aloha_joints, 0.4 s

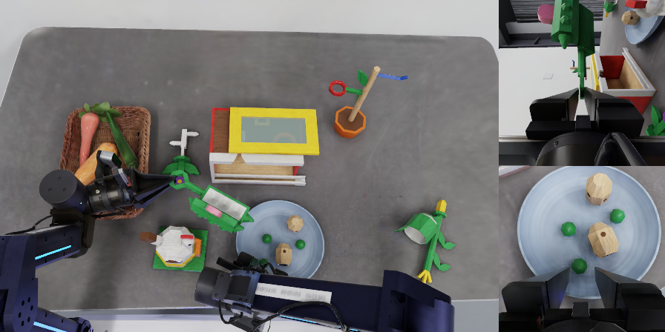R joints 74 103 63 -54 30 -79, 164 -53 36, 44 -22 -87, -43 -90 1, 32. L joints 2 92 26 69 76 -90, 302 140 173, 28 -96 -1, 0 1 -100, 6. Camera 11 10 865, 43 -3 -90, 0 -100 4
[0.036, 1.613, 0.452, 1.212, 1.323, -1.572, 0.07, 1.285, 1.797, 1.091, -0.951, 0.523, -1.383, 0.37]

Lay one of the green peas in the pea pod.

[0.036, 1.613, 0.452, 1.212, 1.323, -1.572, 0.00, 1.264, 1.815, 1.057, -0.882, 0.526, -1.415, 0.38]
